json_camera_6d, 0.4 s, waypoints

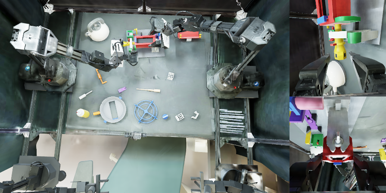R 27 -302 981, -79 17 59, 6 98 -19, 52. L -124 -287 996, 22 -65 73, 3 75 66, 42. Camera 1016, 0 -18 -98
{"right": {"position": [0.027, -0.302, 0.981], "rotation": [0.606, 0.113, 0.787, 0.064, 0.980, -0.190], "gripper": 0.052}, "left": {"position": [-0.124, -0.287, 0.996], "rotation": [0.975, 0.125, -0.183, 0.028, 0.749, 0.662], "gripper": 0.042}}

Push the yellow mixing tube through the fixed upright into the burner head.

{"right": {"position": [0.027, -0.302, 0.981], "rotation": [0.606, 0.114, 0.787, 0.064, 0.980, -0.190], "gripper": 0.011}, "left": {"position": [-0.122, -0.286, 0.997], "rotation": [0.975, 0.131, -0.179, 0.029, 0.724, 0.689], "gripper": 0.042}}
